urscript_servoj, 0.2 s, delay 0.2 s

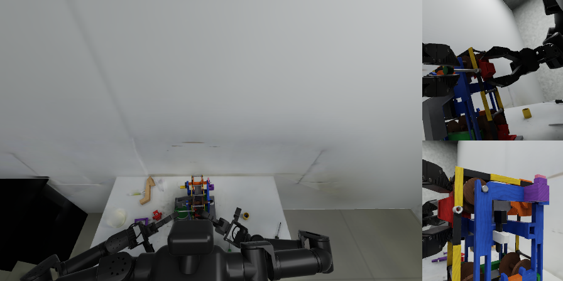R joints -23 -86 79 -155 -128 -22 20, 268 -13 238, 48 88 0, 1 0 -100, 60. L joints -91 106 -135 -143 -63 -2 36, 266 103 234, 47 -87 16, 34 1 -94, 15. Camera -91 -56 1232, 67 -3 -74, -2 -100 2
servoj([-0.3942, -1.4935, 1.3870, -2.7119, -2.2266, -0.3797, 0.3533]) # right
rq_move(113) # right
servoj([-1.5920, 1.8434, -2.3611, -2.4902, -1.1041, -0.0324, 0.6362]) # left
rq_move(219) # left

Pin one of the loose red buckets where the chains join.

rq_move(208) # right
servoj([-1.5939, 1.8212, -2.3785, -2.5037, -1.1083, 0.0000, 0.6181]) # left
rq_move(255) # left
